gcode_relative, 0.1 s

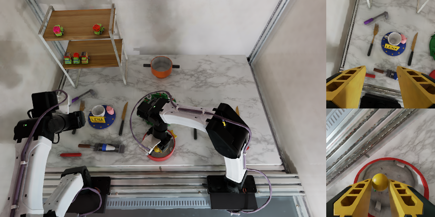R 148 7 65, -31 10 -94, 59 80 -11, 29. L 221 344 197, 53 10 -84, 18 -98 0, 57. Camera -109 -6 850, 50 -1 -86, -1 -100 1

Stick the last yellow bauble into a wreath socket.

T1 G91 G1 X15.8 Y10.4 Z8.0 A-0.5 B-0.9 C-3.1 S22.9
T2 G91 G1 X0.0 Y0.0 Z0.0 A0.0 B0.0 C0.0 S57.8
